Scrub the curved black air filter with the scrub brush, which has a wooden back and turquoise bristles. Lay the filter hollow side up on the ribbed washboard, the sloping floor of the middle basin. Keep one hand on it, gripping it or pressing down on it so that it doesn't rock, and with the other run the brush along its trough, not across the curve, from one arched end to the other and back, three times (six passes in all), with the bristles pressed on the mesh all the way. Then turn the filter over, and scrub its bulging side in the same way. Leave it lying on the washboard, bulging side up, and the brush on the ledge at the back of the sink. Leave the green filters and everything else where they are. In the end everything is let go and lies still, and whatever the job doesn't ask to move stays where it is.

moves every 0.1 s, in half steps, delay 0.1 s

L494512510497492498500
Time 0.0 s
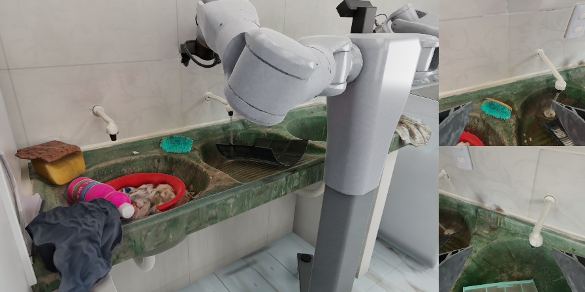C522 R629533574433559545556501583082e707521480 L484530481476556579596500529083e512517359

L487522520494486494500
L483544537490476489500
L473558549487466487500e420484572
L482576555482462484500
L485584552480460483500
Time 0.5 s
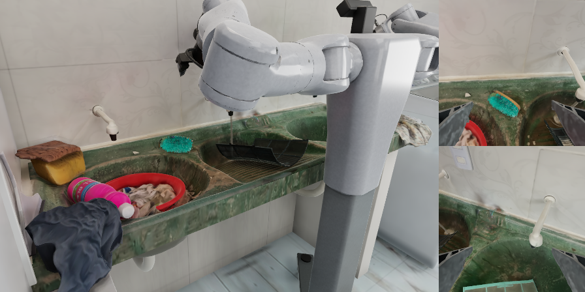C522 R629533574433559545556501583082e707521480 L476541489460566564583496556083e500517373

L504590550483460482500
L511590545484460480500
L512594544482460479500
L504590545483458482500
L498588551483458482500
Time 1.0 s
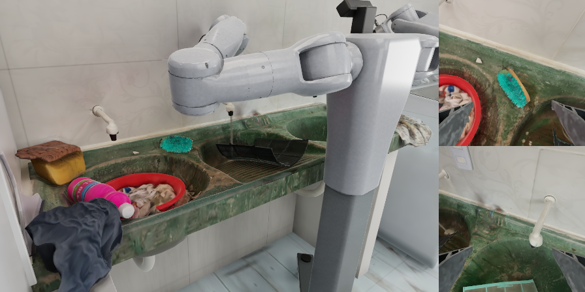C522 R629533574433559545556501583082e707521480 L476564500453581535554495584083e485524404

L482580550481454485500e487436620
L474582548480454487500
L473582547481456488500
L480578539484462488495
L484570532486468489495
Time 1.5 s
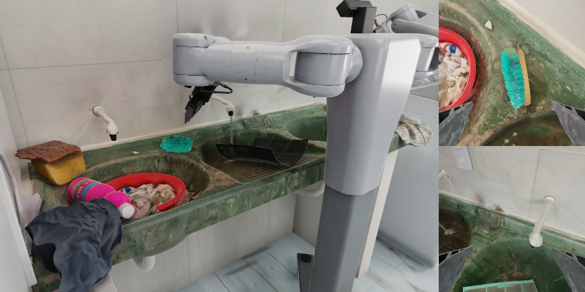C522 R629533574433559545556501583082e707521480 L471585511457590504517504598081e484518430

L488552523491476492500e517496563
L490538515493484496500e514490545
L490512508496492500500
L496502502
hold
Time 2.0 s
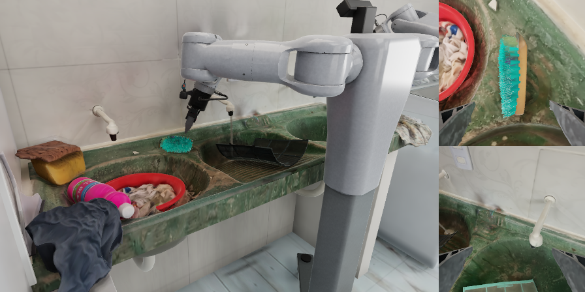C522 R629533574433559545556501583082e707521480 L470593515462592494505509599078e487518442

hold
hold
R489500495506494499500 L494512498
R479502489511488498500 L489526498
R460504477518478495500 L483546496
R447506471523470493500e501486498 L477556495
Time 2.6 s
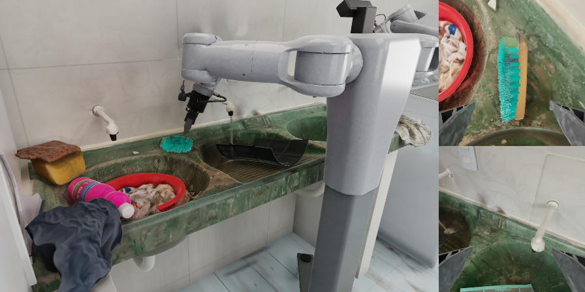C522 R625533572431557544549492587082e707520480 L468597515462592494504508600078e487520442

R438508467527464491500e500486504 L481552493500500500493
R437512464530462491500 L485540493500500500493
R429508462530460493500 L489530495499500502494e502502504
R429510462529460492500 L489524495e501500506
R429510462530460491500 L494510498500500500460
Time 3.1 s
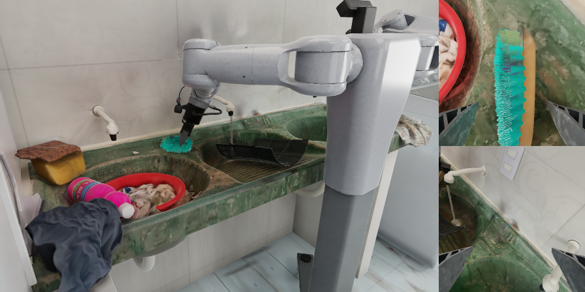C522 R610534565422551536520467592082e707519482 L464606514461592494505509600071e487523442

R429510462530460491500 L497502501500500500460
R427510458530460491500 L500502500500500500460
R424512459531460492500 L500502500500500500462
R424514459530460493500 L502482497500500500467
R424514459529460492500 L504464493500500500468
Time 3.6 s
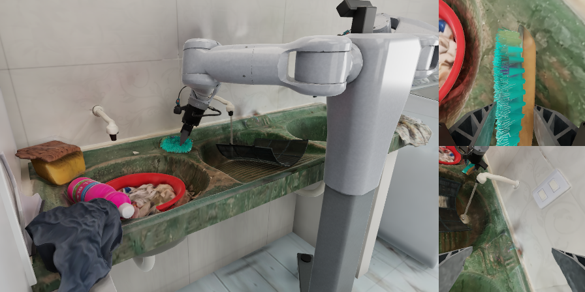C522 R592535556416549522485440579082e704519492 L464607513461592494504509600032e487522441

R423514458530460491500 L518434487507506497468
R422512455531458492500 L530414479512512493490
R422512455531458492500 L544422476520524487490
R424512456530460493500 L555440478531534482490
R425512454530460493500 L558452473532536480490
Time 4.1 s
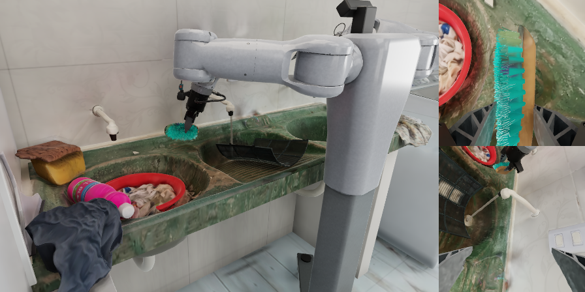C522 R572539545415552504455423544082e695519510 L473590509471595512521494597032e484517424

R425514454531460492500 L559452471532536480490
R424518449530458491500 L558452473532534480490
R424520444530458493500 L558452473532534480490
R425522443530458493500 L561458480532534480490
R428522442530460491500 L563464483530534479490
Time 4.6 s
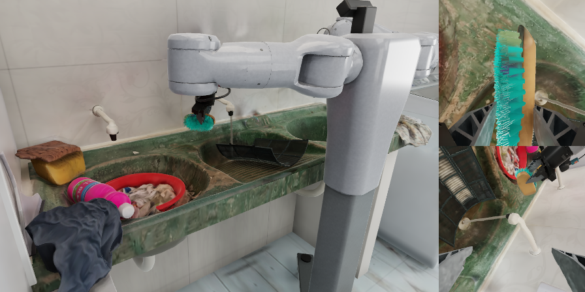C522 R554545533420559491440420501082e680520526 L490579503498589545548461579032e486518398

R426522441531460492500 L570474495530534479490
R426520441531458492500 L578484505530534479490
R422530440529460492500 L581492507529534481490
R416534442528462494500 L579494506527534480490
R425544450518474495500 L569496504524530482490
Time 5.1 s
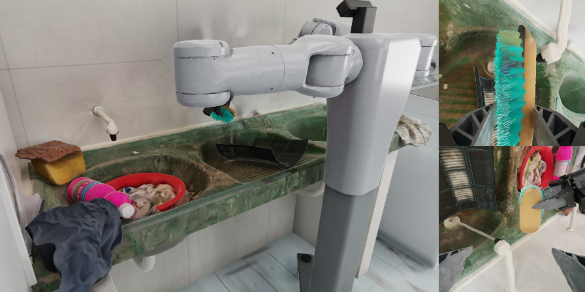C522 R535552520429569484442430459082e659520538 L510573505532570563559433545032e489520387

R434546462509486497500 L556496505519524486490
R453540477504492498500 L538498503514518490490
R469532485 L528500501509512494490
R485516493 L512502500502506497490
R495508497 L504502500
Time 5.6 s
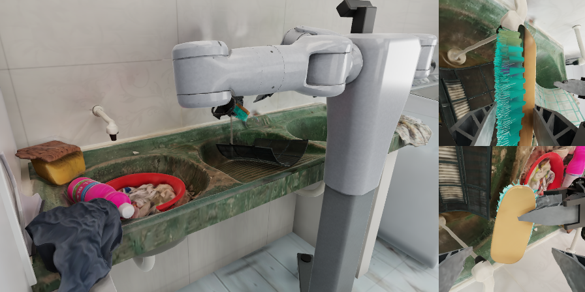C522 R525560515432571482444433451082e645521541 L520572506547560565558424528032e489521387

hold
hold
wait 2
R493510500494506498500
R487520499491512496500
R474536493489514495500
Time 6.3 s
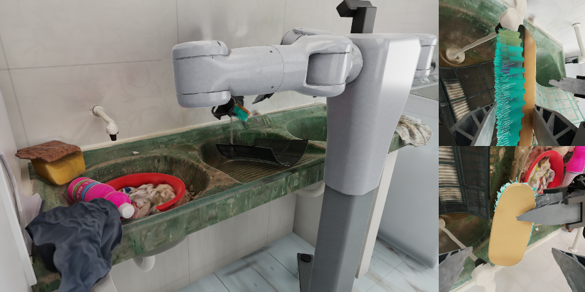C522 R523562515431571483441432456082e642522541 L520572506547560564558424528032e489521387

R464544489489512495500
R468540487495506497495
R474532488498502499495
R479522491498500499494
R484518495
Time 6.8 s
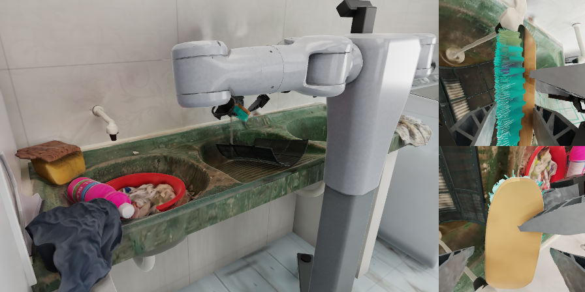C522 R516570513432571484437432463076e636526541 L520572506547560564558424528032e489521387

R492508497500498500460
R498504499500498500460
R500500500500500500460
R502502501501502498460
R502502501501500498460
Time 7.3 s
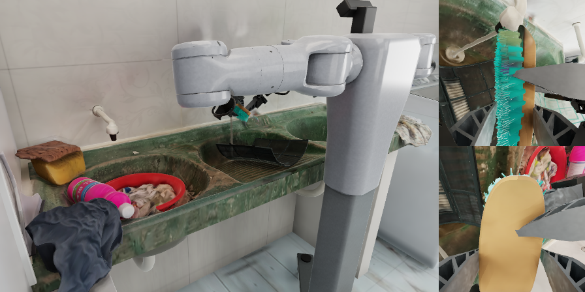C522 R515571513432571483438431463053e634526541 L520572506548560564558424528032e489521387

R502502501500500500460
hold
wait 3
L500500500500498500520
L500500500500498500520
L500500500500500500516
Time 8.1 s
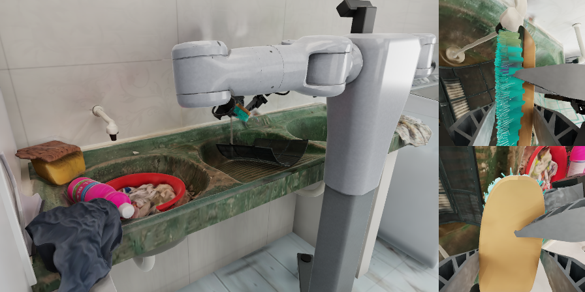C522 R515572513432572484437432463053e634526541 L519572506547560565558424529047e489521387

R497494498
R498496499
R498496499
R498496499
L493490488
L485480479
L484478454493498503500
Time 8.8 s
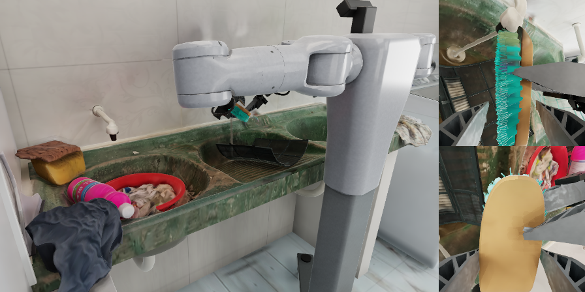C522 R515572513432571484437431463052e635526541 L519571504548560564558424529050e490521386

L488482433485498505500
R518500502500502496490 L513510425472496506500
R536502507500502493490 L535538423460496510500
R569504518501506487490 L553552425459498509500
R594508527502510482490 L553558432461498508500
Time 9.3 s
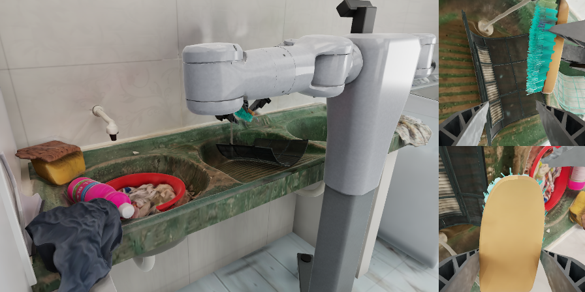C522 R520572513435574484434434464052e638525541 L521575486542577548561437548050e494521378

R608506536506516473490 L547554442467500507495
R614510540505520463490 L542548453472500506495
R604504538504522460490 L530536467481500504491
R596506540505524458490 L525524476487502501493
R592504538506522457490 L513512487493500500500
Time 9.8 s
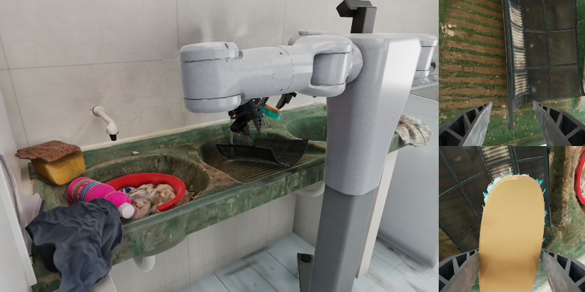C522 R547574522459591495412459475052e649519540 L530586475536589529564454562042e493521379

R592504538505522456490 L506506494
R588504537504522457490 L504502498
R586506536504522457490e497446493 L504502498
R575504531504520464490e495442492 L502502497
R564498534508516469490
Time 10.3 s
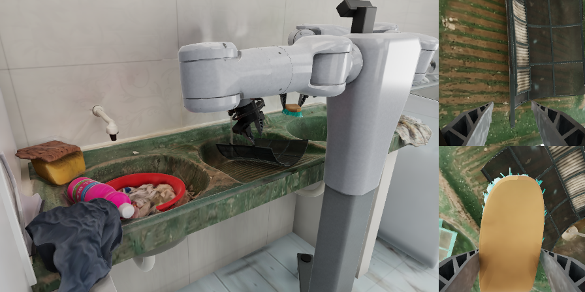C522 R573576531500600502400500495052e649509539 L531587474535590527564456563040e493521380

R545500522504512479490
R531502515503508485490
R515500510501504491490e494472494
R506498506
R502498504
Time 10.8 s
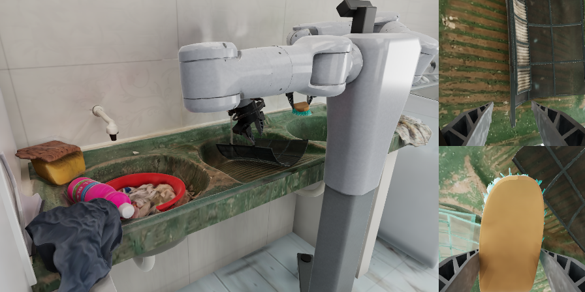C522 R580576534512599504401512500052e648501538 L531587474536590527564456563040e493521380

hold
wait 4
Re495472492
Re492444483
R498496506e486430477
R500496504e482428472
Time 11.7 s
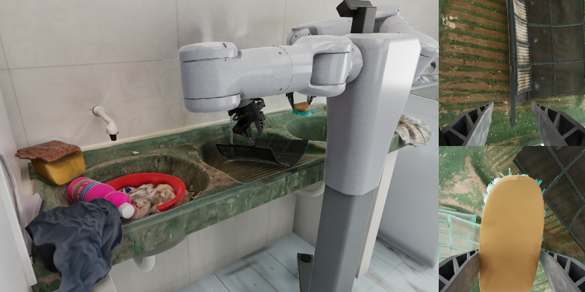C522 R580576533512599503401512500052e647494536 L531587473536590527564456563040e493521380

R501498503e481424466
R501498503e477418459
R502498504e473416454
R505498508e469418449
R505498508e466420445
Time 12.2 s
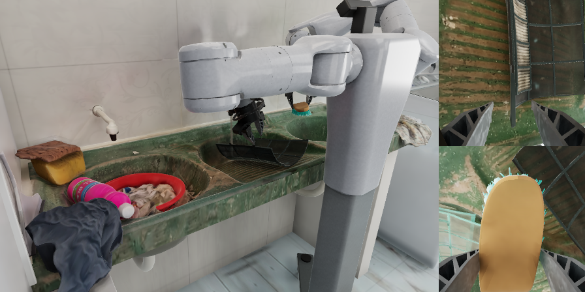C522 R579577533512599504401512499052e642481530 L531587473536590527564456563040e493521380

R503496507e462424440
R503496507
R503496507
hold
hold
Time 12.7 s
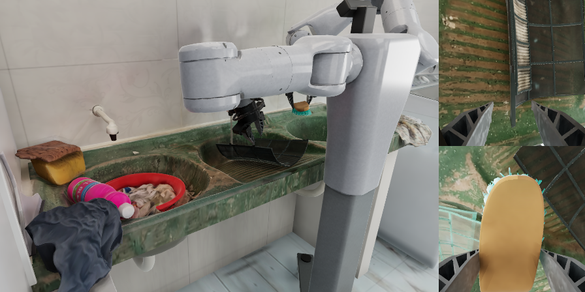C522 R580576534512599504401512500052e638473524 L531587473536590527564456563040e493521380

hold
hold
hold
hold
hold
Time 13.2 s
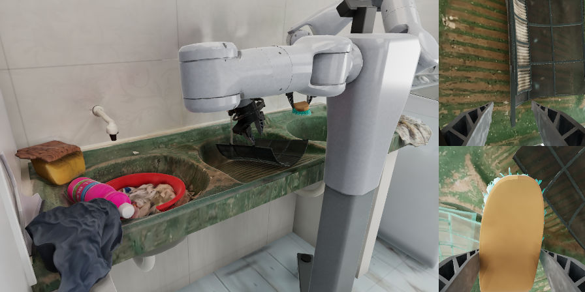C522 R580576534512599504401512501052e637471522 L531587473536590527564456563040e493521380

hold
L506510502
L512522503
L521538504
L526548505501502498500
L525544502
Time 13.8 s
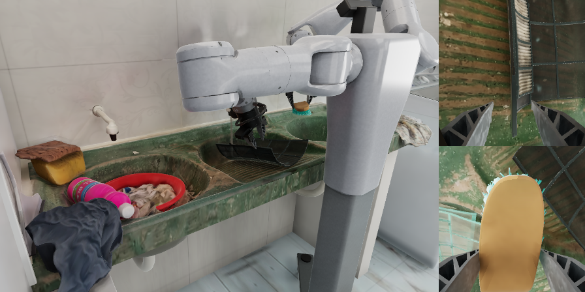C522 R580576534512599504401512501052e637471522 L535594475536589528564455563040e492521382

L521536501
L515526503
L511520502
L503510502500500500460
L501504503499500502460
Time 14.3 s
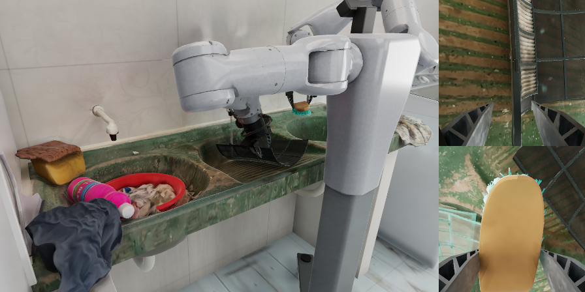C522 R580576534512599504401512501052e637471522 L538600475537589527564455562025e490522386

L498500503499500502475
L499500502500500500494
L498498503
L495498504
L496500502
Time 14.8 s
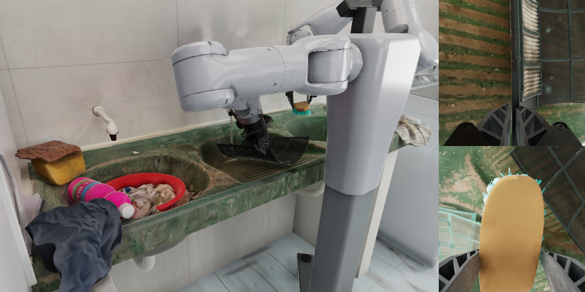C522 R580576534512599504401512501052e637471522 L538600475536589526564456563003e490522386

L491492506503506499497
L485486509504512498497
L472490513504520493497
L466498516505528492497
L459508523507530493497
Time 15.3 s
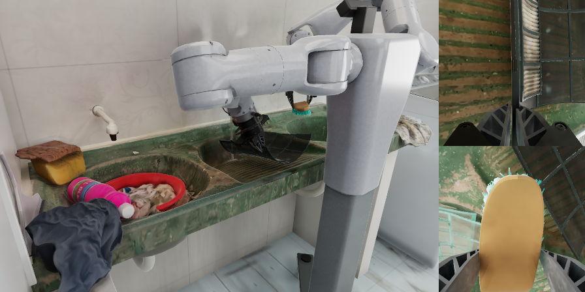C522 R580576534512599504401512501052e637471522 L534598476544587523571451551003e488522389

L459512526507534493497
L462516526505534492497
L465520525505534492497
L472522522505530492497
L468522517503528495497e486440588
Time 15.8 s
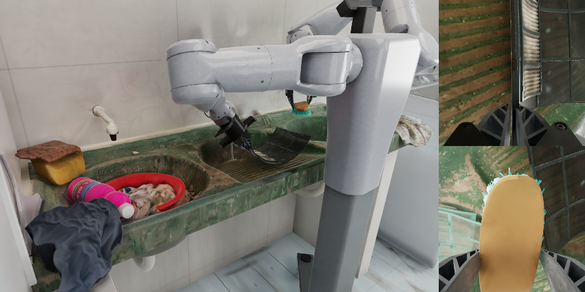C522 R580576534512599504401512501052e637471522 L527602483557581514577441524003e485520402

L471522512500520500497e492462568
L483522508499512502497
L496514502500506500519
L498508499498502499519
L500502500500500500513
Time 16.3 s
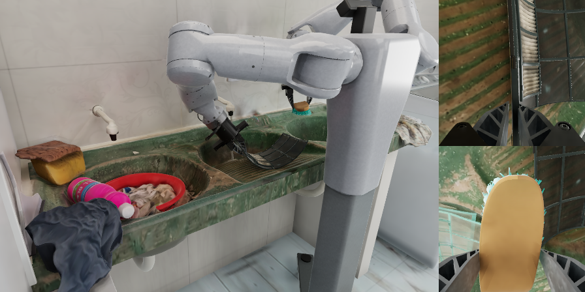C522 R580576534512599504401512501052e637471522 L523606485559580508579440515013e483514413

hold
hold
hold
hold
L502500501507494500500
L500500500512490503500
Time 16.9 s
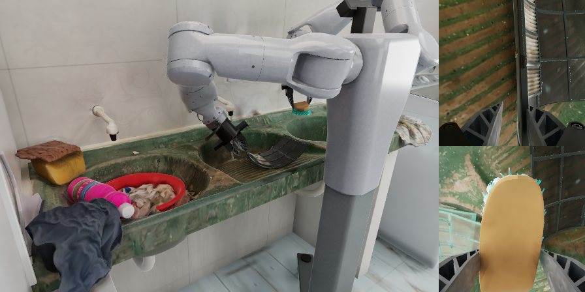C522 R580576534512599504401512501052e637471522 L523606485559580510579441515020e483515411

L499500497523480508500e510498433
L502498501532474509500e519508403
L503496495537470509500
L502496497541468510500
L506496494541466507500
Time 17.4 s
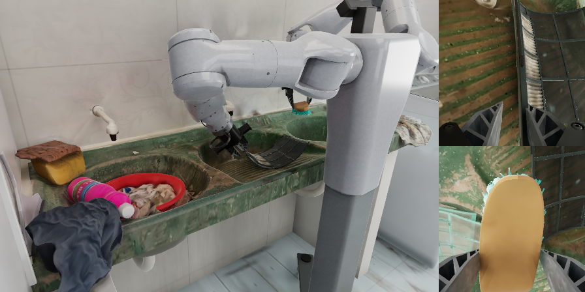C522 R580576534512599504401512501052e637471522 L522606486544577547581444516020e490519389

L504498493540466509500
L504500493540466509500
L507500493538468508500
L508504488530472505500
L506506490526476505500
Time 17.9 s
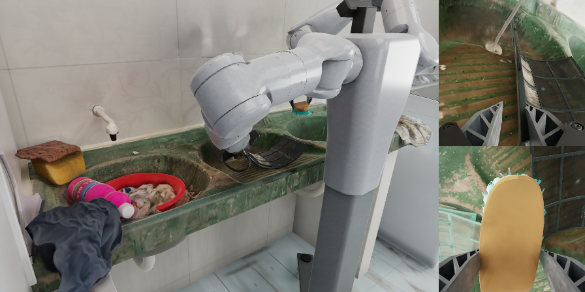C522 R580576534512599504401512501052e637471522 L521605486520558579581445519020e502527369

L505506492518484505500
L507506493511490502500
L504504498504496500500
L506504499
hold
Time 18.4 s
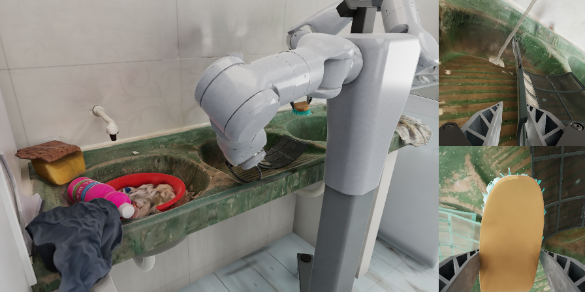C522 R580576534512599504401512501052e637471522 L522605485510547588581445521020e504527367

hold
hold
L503498499500500500479
L506496502500500500479
L504496500500500500491
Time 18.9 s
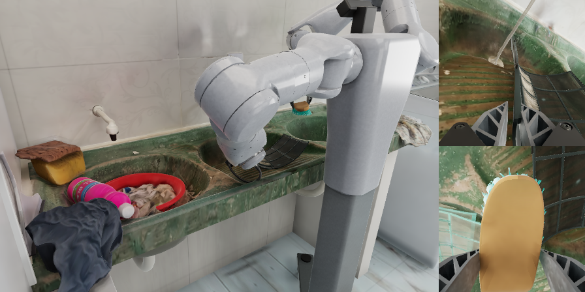C522 R580576534512599504401512501052e637471522 L523605486510547588581445521003e504527367

hold
L495492504500506500500
L490484508503512499500
L472484513506520502497
L465488518508528503497
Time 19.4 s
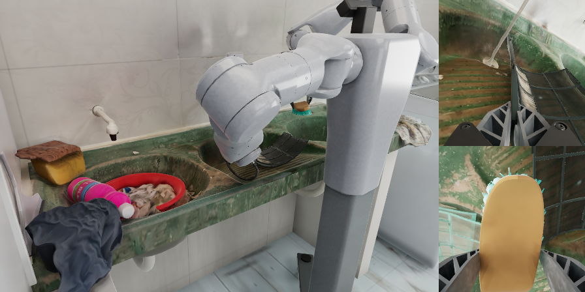C522 R580576534512599504401512501051e637471522 L522602487519545587582444511003e502527369

L459490523508534505497
L459492526508538505497
L462494530508540505497
L465498532508540505497
L470502533508540505497
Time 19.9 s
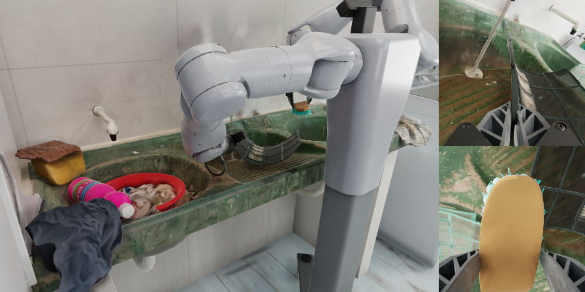C522 R580576534512599504401512501051e636471522 L513599493547538580581446477003e491522386

L473506530507540504497
R487512491 L482508531506538506497
R472522480 L487510535506538506497
R446540463 L493508529505532503497
R425554450 L494510525505526503497
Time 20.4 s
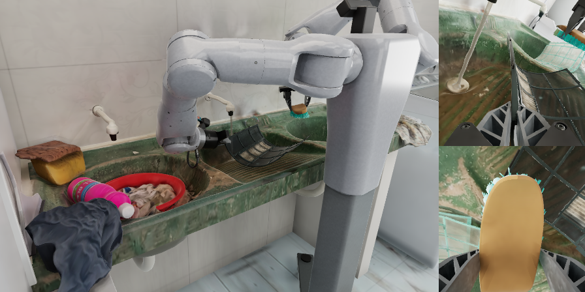C522 R576579531512599504401512501051e632472522 L510599500569535563571451450003e483519410

R421570442 L496514517504518500497
R424582444500498500490 L499516513502514501497
R459588464 L500518507502512501497
R492590483 L502516508503510499497
R508570498 L501512506
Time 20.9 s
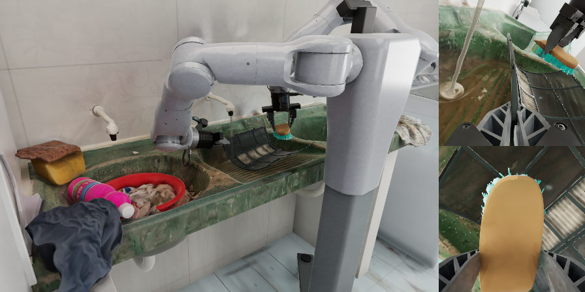C522 R560599520510599504401510501051e611481524 L509603504578533553562454437003e483523424

R507550500 L501504503
R502524501
R502508501
hold
hold
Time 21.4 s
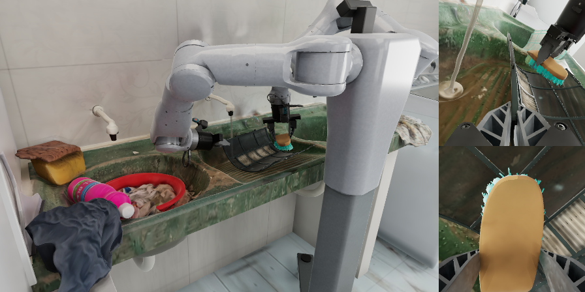C522 R561606520511599504401511501051e607487526 L509603504579533552562454436003e483524425

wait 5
R501504503498502499490
R501508503497502498490
R502510501496500495490
R503510499496500495490
R501510498495502497490
R503510499
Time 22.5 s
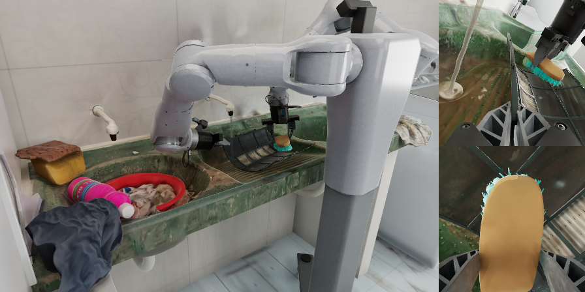C522 R561608521513599502401513501051e606488527 L509603504579533552562454436003e483524425

R503510499
R502510497
R500508496
R502508497
R502510497
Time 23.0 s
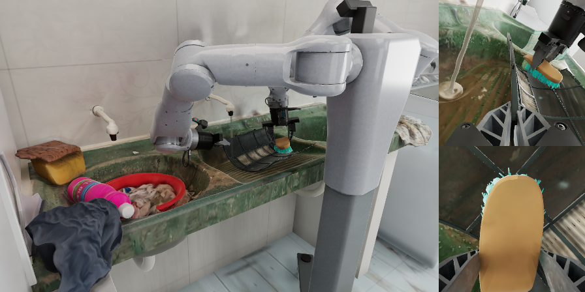C522 R561610521514599500401514502051e606490527 L509603504579533552562454436003e483524425

R502506497
R502506497
R502508497
R502508497
R503508495
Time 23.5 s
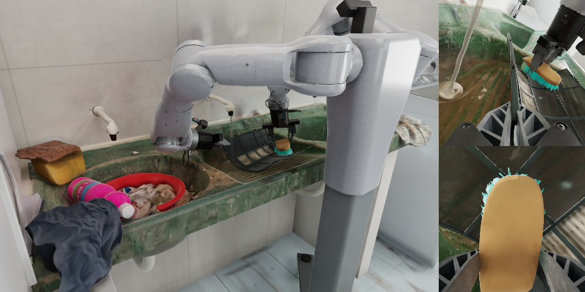C522 R562612520514599500401514502051e605491528 L509603504579533552562454437003e483524425

R503510495
R503508495
R505508496
R500500500
hold
hold
